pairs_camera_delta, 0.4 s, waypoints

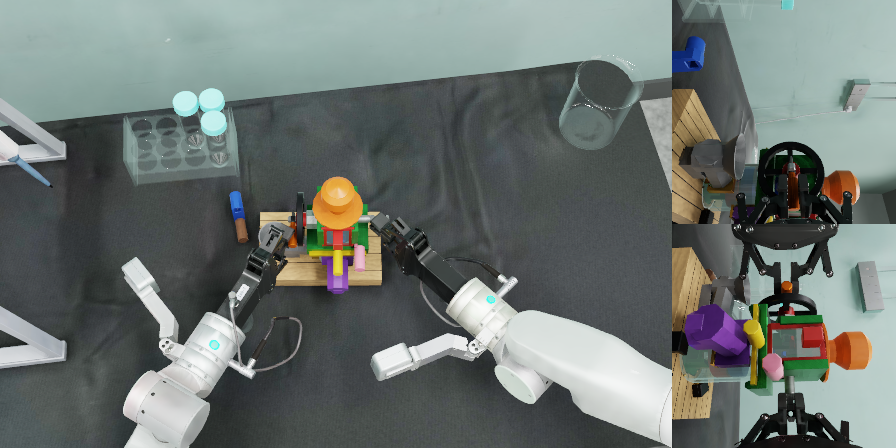R 58 2 1069, -71 -63 32, 1 -46 -89, 7. L -66 17 1061, 49 -77 40, 0 -46 -89, 10. Camera 1083, 0 -44 -90

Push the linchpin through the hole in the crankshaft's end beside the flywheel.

R: grip=-7 | L: position x=+0 y=-2 z=+1 rotation rx=+0.0 ry=-0.1 rz=-0.1 grip=-10
